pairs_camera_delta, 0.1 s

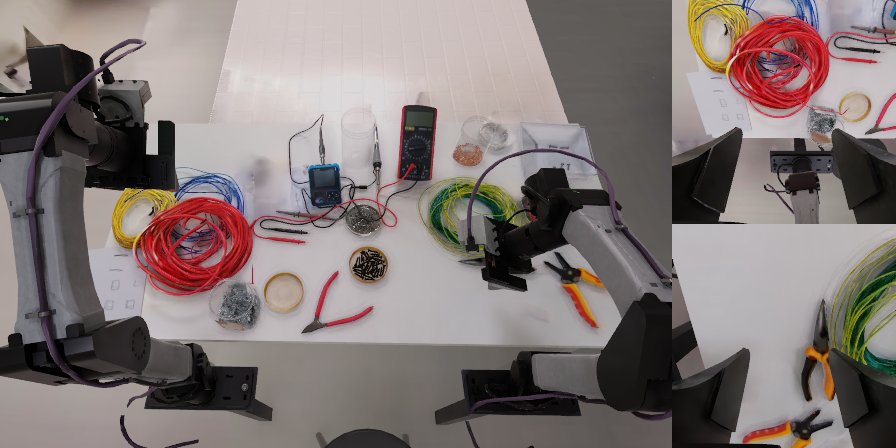R 310 87 808, -47 39 79, 7 -88 47, 77. L -308 -67 652, 2 -1 100, 100 3 -2, 87. Camera 843, -2 -49 -87

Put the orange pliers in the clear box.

R: position x=+28 y=+0 z=-3 rotation rx=-1.1 ry=-1.5 rz=-0.5 grip=+1 | L: position x=+0 y=+0 z=+0
